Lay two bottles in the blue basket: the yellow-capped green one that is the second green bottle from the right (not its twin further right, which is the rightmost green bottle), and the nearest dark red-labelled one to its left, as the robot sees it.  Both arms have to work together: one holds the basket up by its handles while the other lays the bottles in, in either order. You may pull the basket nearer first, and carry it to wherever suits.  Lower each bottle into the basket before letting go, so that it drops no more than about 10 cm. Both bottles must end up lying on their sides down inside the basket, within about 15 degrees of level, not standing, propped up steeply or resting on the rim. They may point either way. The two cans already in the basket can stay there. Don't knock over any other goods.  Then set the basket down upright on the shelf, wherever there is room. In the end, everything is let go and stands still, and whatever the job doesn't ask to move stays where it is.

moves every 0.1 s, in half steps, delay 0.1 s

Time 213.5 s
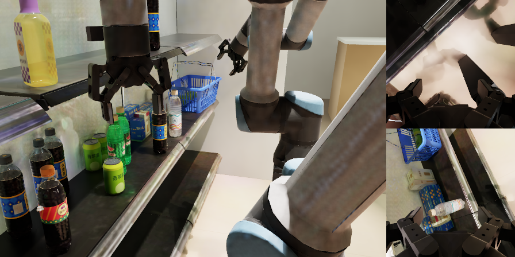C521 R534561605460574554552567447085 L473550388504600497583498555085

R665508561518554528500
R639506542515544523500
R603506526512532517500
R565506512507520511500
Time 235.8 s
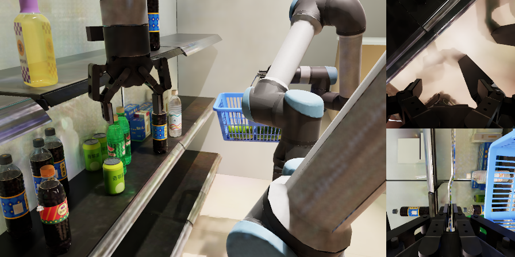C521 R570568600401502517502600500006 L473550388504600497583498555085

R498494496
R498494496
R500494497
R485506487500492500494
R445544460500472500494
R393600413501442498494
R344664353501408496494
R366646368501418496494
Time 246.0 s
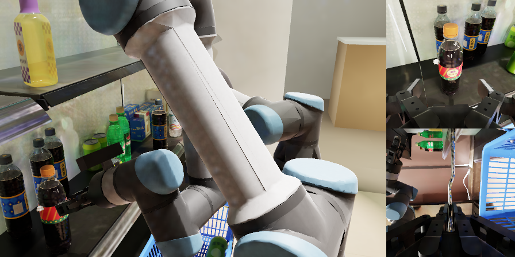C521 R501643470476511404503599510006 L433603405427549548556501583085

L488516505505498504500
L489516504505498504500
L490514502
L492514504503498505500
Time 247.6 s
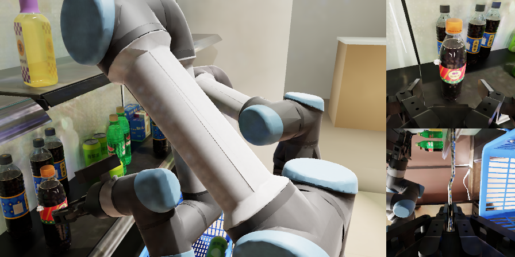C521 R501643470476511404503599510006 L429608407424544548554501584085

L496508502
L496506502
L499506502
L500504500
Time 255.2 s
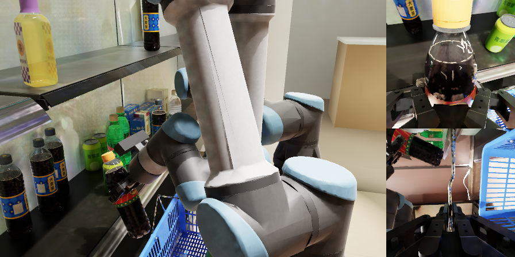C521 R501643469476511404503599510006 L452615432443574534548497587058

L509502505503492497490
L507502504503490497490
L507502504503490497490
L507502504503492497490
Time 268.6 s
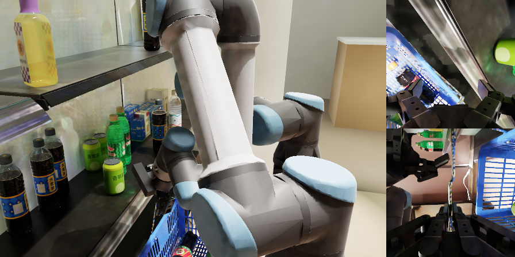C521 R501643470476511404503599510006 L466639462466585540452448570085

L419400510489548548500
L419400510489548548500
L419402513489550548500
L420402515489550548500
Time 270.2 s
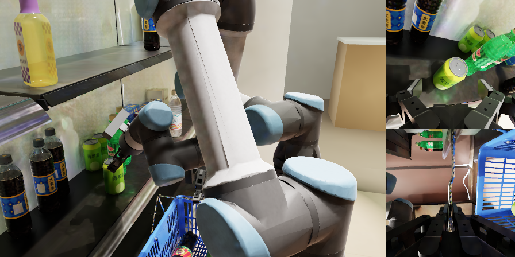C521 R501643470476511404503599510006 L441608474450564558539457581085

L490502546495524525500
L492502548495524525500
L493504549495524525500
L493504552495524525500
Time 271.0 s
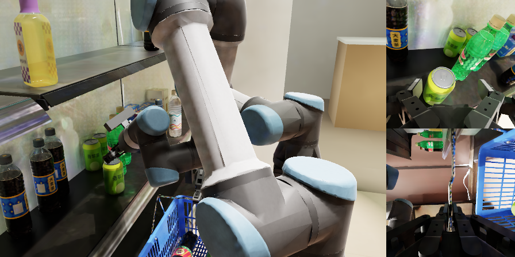C521 R501643470476511404503599510006 L439608485451557566562470572085

L493504552494526523500
L495504550495524525500
L495504540496518517500
L498504537497518516500
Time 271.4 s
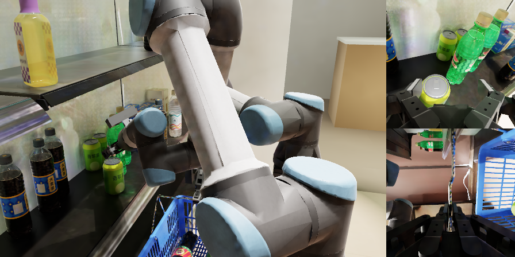C521 R501643470476511404503599510006 L438608491453554569572478566085

L498504534497516516500
L498504534497516516500
L496504533497516516500
L497504532496516515500
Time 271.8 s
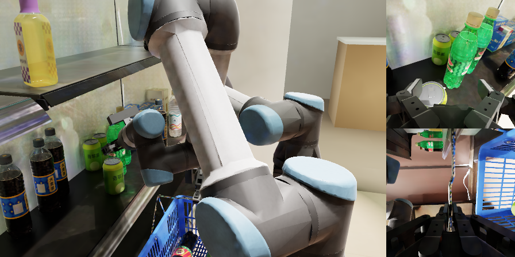C521 R501643470476511404503599510006 L438608495454552572577484561085

L499506530497514513500
L497506526498512512500
L496506523497512510500
L498506522498510509500
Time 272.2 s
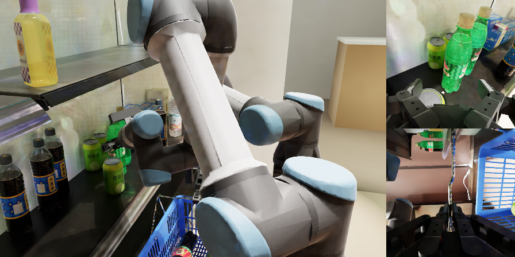C521 R501643469476511404503599510006 L437608498455550574582490556085

L497506519498510509500
L497506516498508509500
L497506516499508507500
L497506513499508507500
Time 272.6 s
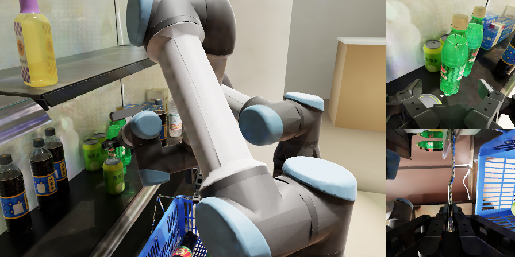C521 R501643469476511404503599510006 L437608500456549575584493553085

L497506513498506506500
L497506510498506506500
L497506510499506504500
L495506509499504504500
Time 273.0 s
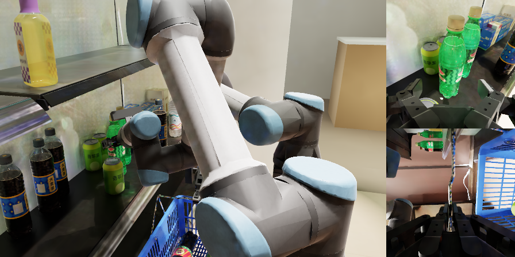C521 R501643469476511404503599510006 L437607502457548577586496551085

L496506507499504504500
L496506507
L496506507499504504500
L496506507499504504500
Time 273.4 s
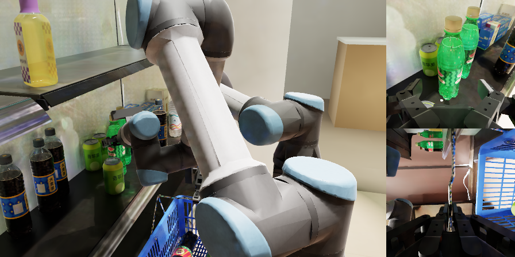C521 R501643469476511404503599510006 L437607503458548577587497549085

L496506507499504504500
L496506507499504504500
L496506507499504504500
L496506507499504504500
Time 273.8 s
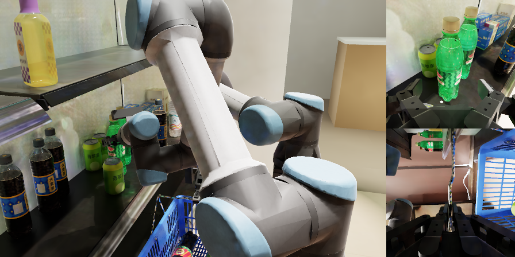C521 R501643469476511404503599510006 L437608504458547578588499548085

L498506506
L497506503
L496506502
L497506500
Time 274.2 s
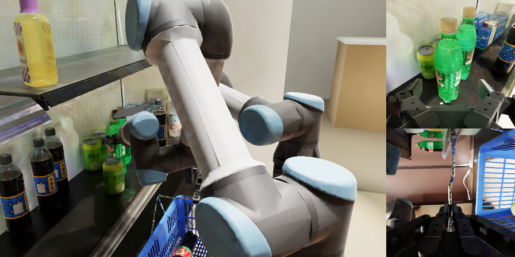C521 R501643469476511404503599510006 L437608505459547578588500547085

L497506500
L497506500
L497506500
L498506499
L498506499
L498504499
hold
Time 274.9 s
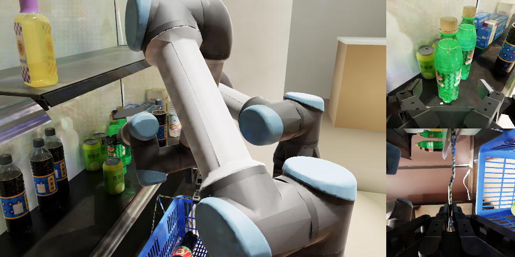C521 R501643469476511404503599510006 L437608505459547578589500546085

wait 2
L494506508
L487510518
L483516527
L480518533
L479522537
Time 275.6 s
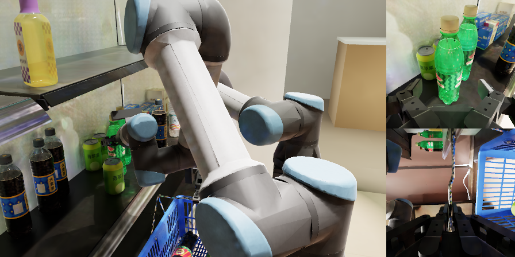C521 R501643469476511404503599510006 L435609507459547578589500547085

L482520534
L482520534
L481520536
L481522536
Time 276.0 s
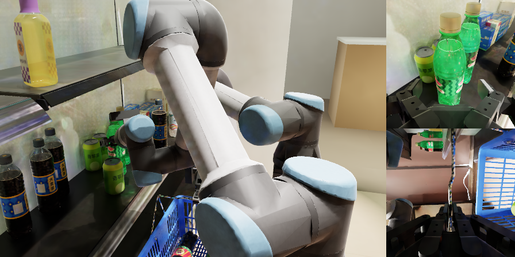C521 R501643469476511404503599510006 L433611511459547578589500547085

L479522537
L480524540
L481522536
L481522536
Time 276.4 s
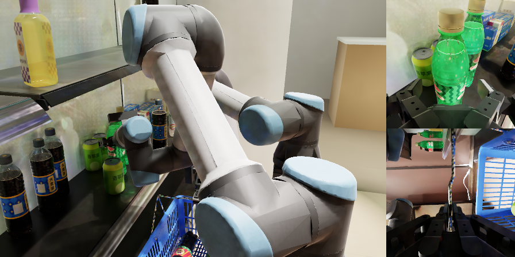C521 R501643469476511404503599510006 L430614516459547578589500547085

L481522536
L482522537
L481522539
L481522539
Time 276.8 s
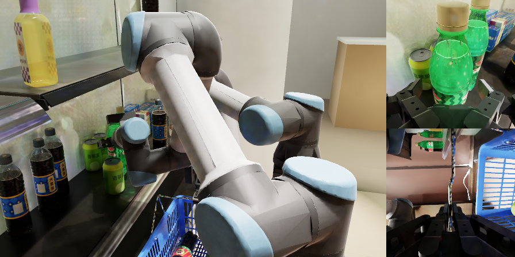C521 R501643469476511404503599510006 L427616520459547578589500547085

L483520536
L488516527498500499460
L493510518498500499460
L497508510498500499460
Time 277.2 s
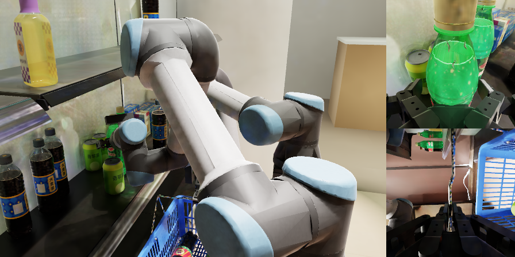C521 R501643469476511404503599510006 L425618524459547578589500547085

L499504507
L502504504498500499460
L500504503498500499460
L502504501500500500460
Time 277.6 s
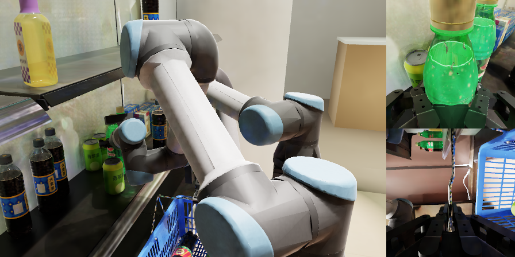C521 R501643469476511404503599510006 L425619525459547578589500547057

L502502501500500500460
hold
hold
hold
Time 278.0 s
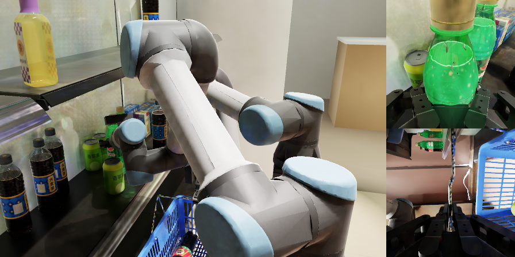C521 R501643469476511404503599510006 L425619525459547578588500547057

hold
L532472490
L559442479
L567436475
L566434477
L558442480
L551450482
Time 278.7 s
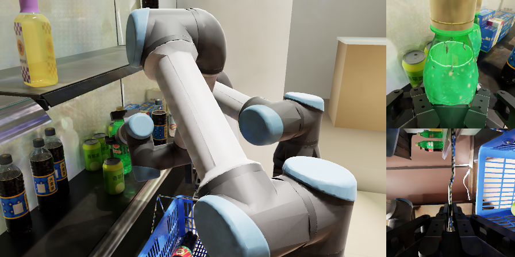C521 R501643469476511404503599510006 L432614522459548577588500547057

L545456483
L544458485
L541458485
L536462488
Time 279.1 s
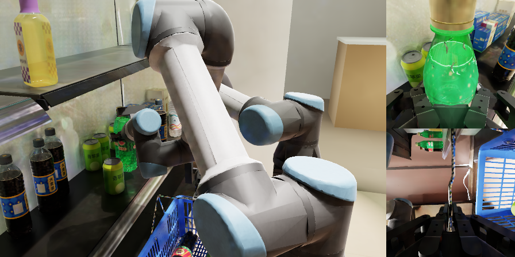C521 R501643469476511404503599510006 L437610519459548577588501547057

L534466484500500500490
L534472481498500499490
L536474475497500497490
L536478473495500496490
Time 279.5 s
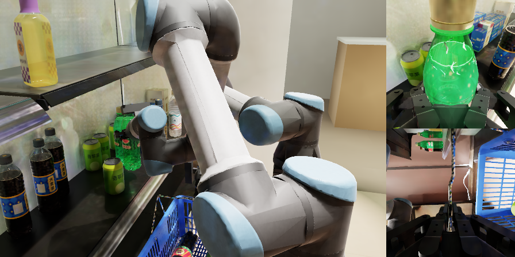C521 R501643469476511404503599510006 L441608517459549577588501547057

L538480469
L537480468495500496490
L538482467494500498490
L538482467494500498490
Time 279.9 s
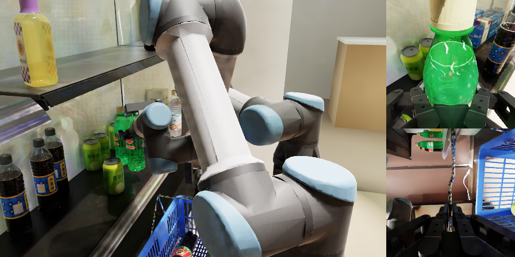C521 R501643469476511404503599510006 L445607513460551576588500547057

L534484466494500498490
L531484463495498496490
L528486461495496496490
L524488458495494496490
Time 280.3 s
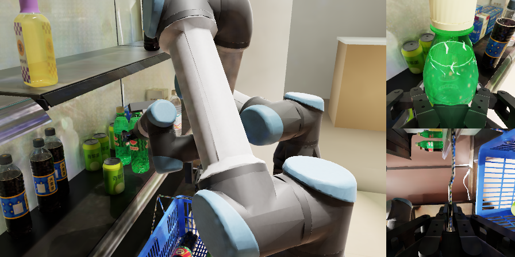C521 R501643469476511404503599510006 L449606509460554574588501547057

L523488457495494496490
L523490457495492496490
L523490457495492496490
L522490461495494496490
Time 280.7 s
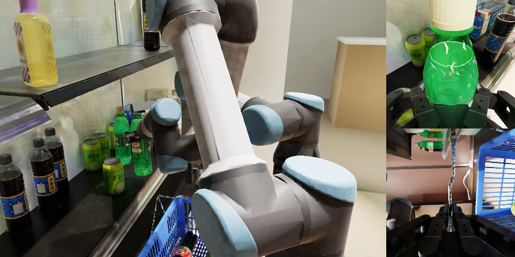C521 R501643469476511404503599510006 L452606503459557571587500550057

L518492460495492496490
L513492459497492497490
L510494456498490496490
L509494455498490496490
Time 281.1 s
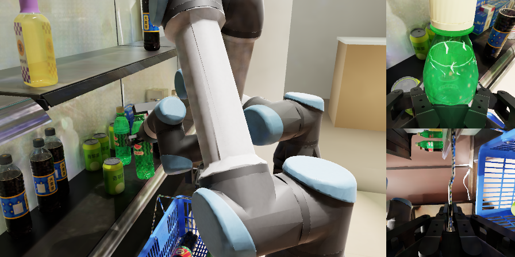C521 R501643469476511404503599510006 L454607498458559568585500552057

L508496452498490496490
L508494452498488496490
L508496452497488497490
L508494452497488497490
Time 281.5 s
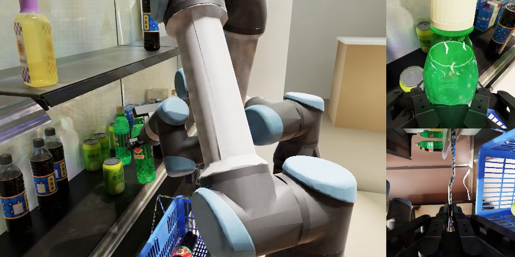C521 R501643469476511404503599510006 L455608492456562565582499557057

L507494464498492499490
L507494464498492499490
L507494464500492497490
L506496461498490496490
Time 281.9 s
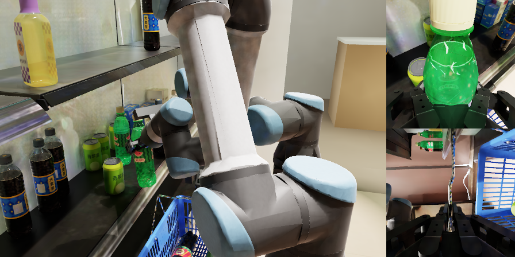C521 R501643469476511404503599510006 L455608487454563562580500560057

L507496457498488496490
L507496454498488496490
L507496454497488497490
L508496452497488497490
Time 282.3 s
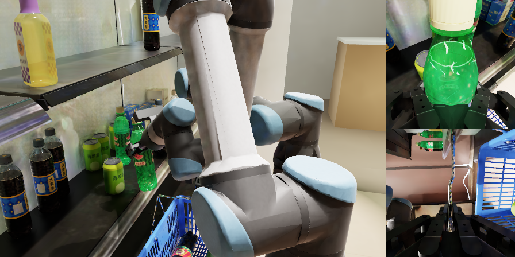C521 R501643469476511404503599510006 L456609482452565559577499563057

L508498452497488497490
L507496464497492497490
L507496464497492497490
L505496463497492497490
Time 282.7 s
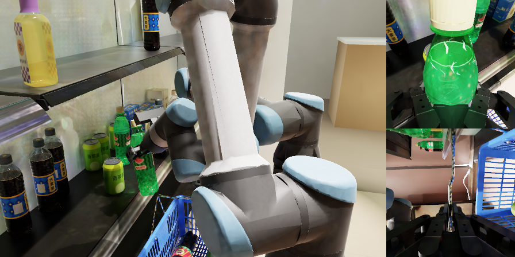C521 R501643469476511404503599510006 L457610476450567556574499567057

L506498458498490496490
L506498455498488496490
L507498454498488496490
L507498454497488497490
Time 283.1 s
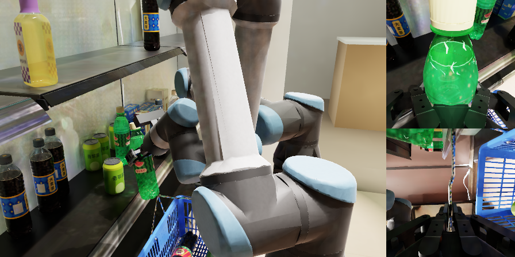C521 R501643469476511404503599510006 L457610472449568553572499570057

L508498452497488497490
L508500452497488497490
L507498464498492499490
L507498464500490497490
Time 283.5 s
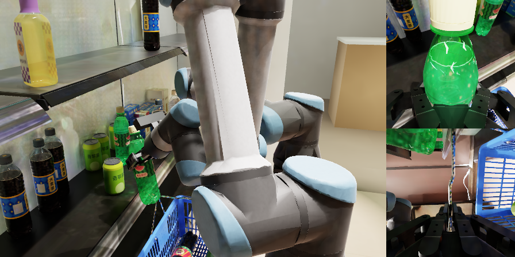C521 R501643469476511404503599510006 L458611466448570549568500573057

L508500462498490496490
L508500460498488496490
L509502455498486496490
L507502454498486496490
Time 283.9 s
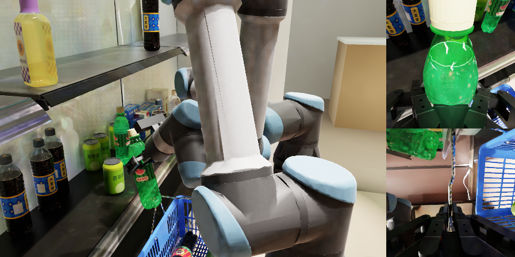C521 R501643469476511404503599510006 L459612460447572545564499577057

L508502452497484495490
L507502457498486496490
L509504458497482495490
L512506458498480493490
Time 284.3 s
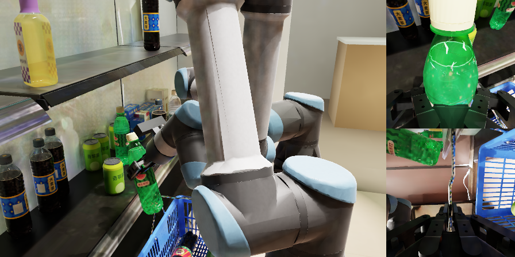C521 R501643469476511404503599510006 L460613455446573541560499580057

L515510457499476492490
L515512457499474492490
L518516463500468490490
L520520470502462488490
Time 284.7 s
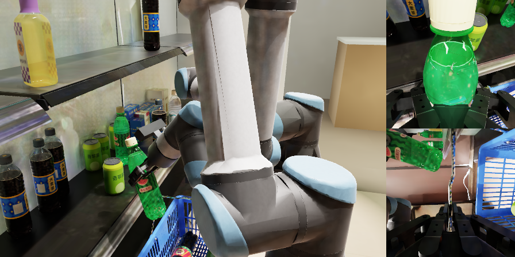C521 R501643469476511404503599510006 L461615449444576534550498586057

L521520478503462487490
L521520484503460487490
L520520488503462487490
L518520491505464488490
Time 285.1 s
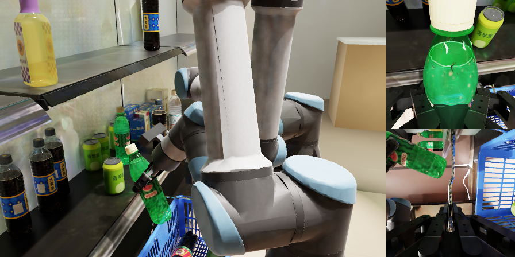C521 R501643469476511404503599510006 L463618447444578526538496593057

L516518493503468490490
L515514497503470490490
L514512499504472493490
L514510499504476493490
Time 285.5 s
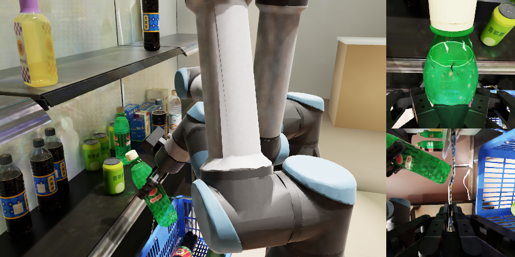C521 R501643469476511404503599510006 L465621445444581519524494597057

L511510499504478493490
L511508499504480493490
L510506500502482494490
L507504501504484495490
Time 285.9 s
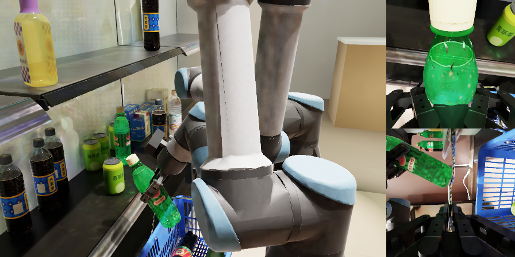C521 R501643469476511404503599510006 L467623445446583514513492599057

L507504501503486497490
L506502502503486497490
L506502502503488497490
L506502502503488497490
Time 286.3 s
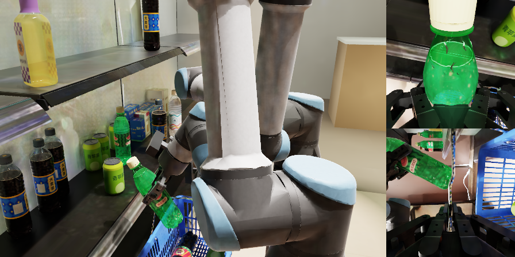C521 R501643469476511404503599510006 L468624444446584511507492599057

L506502502503490497490
L506500502503490497490
L506500502503490497490
L506500502503490497490
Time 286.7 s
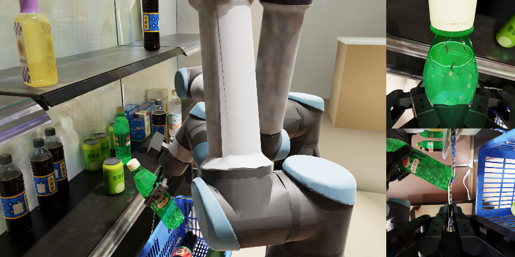C521 R501643469476511404503599510006 L468625444447584509503492600057

L506500502503492497490
L506500502503492497490
L505502504503492497490
L506502505503490497490
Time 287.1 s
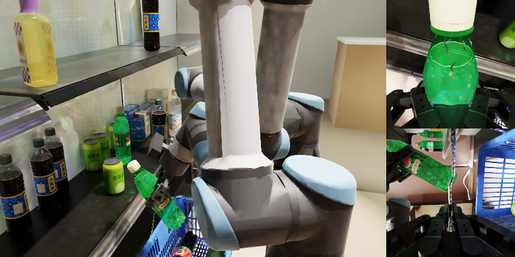C521 R501643469476511404503599510006 L469626444448585507499491600057

L506502505503490497490
L505500504503492497490
L505498504
L502496504
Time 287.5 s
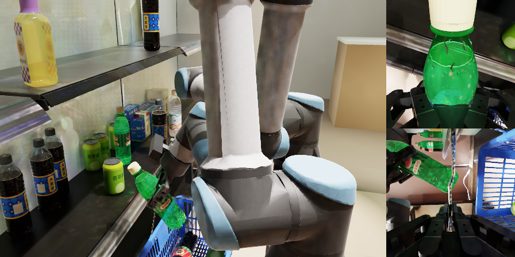C521 R501643469476511404503599510006 L469626444449586505494491599057

L502494504
L502494504
L502494504
L500494503
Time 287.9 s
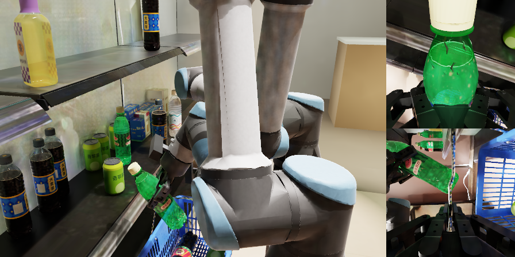C521 R501643469476511404503599510006 L470626444449586505494491599057

L499494504
L507504501503488497490
L515516497504474493490
L515518497503470490490
L521524494503462487490
L524528494504456485490
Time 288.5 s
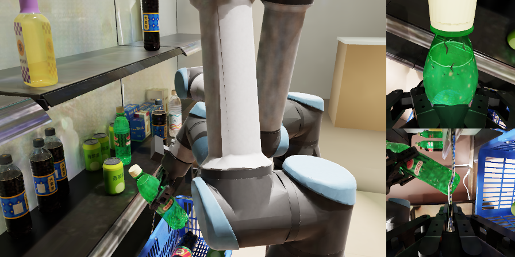C521 R501643469476511404503599510006 L471628443452588501484490598057

L521524494504460485490
L524528494504456485490
L525530492504454483490
L520528491503460487490
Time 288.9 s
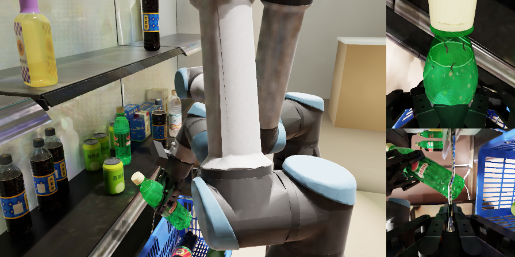C521 R501643469476511404503599510006 L474631443457590495468490594057

L523530491503456484490
L523532491503454484490
L520530491503458487490
L522532489503456484490
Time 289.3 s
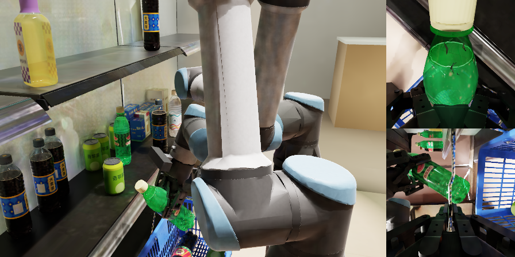C521 R501643469476511404503599510006 L477635442465593489449491586057

L522534489503454484490
L520530491503458487490
L522532489503456484490
L525532489503452484490
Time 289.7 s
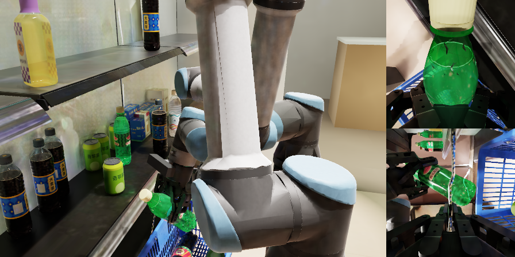C521 R501643469476511404503599510006 L479639441472595485436494577057

L520528491503458484490
L523530491503456484490
L523534491503454484490
L520530491503460487490
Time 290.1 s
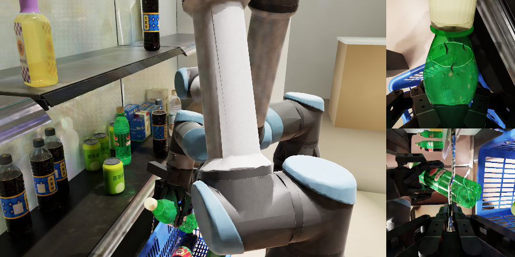C521 R501643469476511404503599510006 L482642440481597482423497564057

L522532495504460485490
L523534498507460485490
L521532499507464485490
L522536505510466485490
